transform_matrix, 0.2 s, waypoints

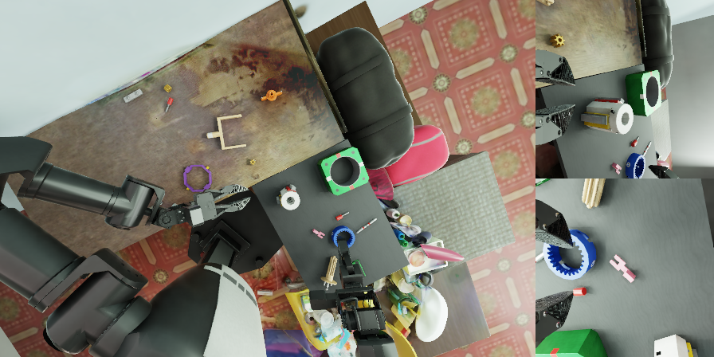R 351 -221 74, 31 22 -92, 54 76 36, 55. L 273 140 97, 69 -54 -48, -61 -79 1, 23. Camera 416 173 819, -8 -7 -99, 66 -75 0
right matrix: -0.783 0.536 0.315 0.351 0.609 0.763 0.216 -0.221 -0.124 0.361 -0.924 0.074; gripper: 0.055
left matrix: 0.388 -0.609 0.692 0.273 -0.290 -0.793 -0.535 0.140 0.875 0.007 -0.484 0.097; gripper: 0.023

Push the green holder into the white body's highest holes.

right matrix: -0.802 0.494 0.337 0.340 0.566 0.809 0.160 -0.242 -0.193 0.319 -0.928 0.071
left matrix: 0.388 -0.607 0.693 0.273 -0.290 -0.794 -0.534 0.140 0.875 0.006 -0.484 0.097
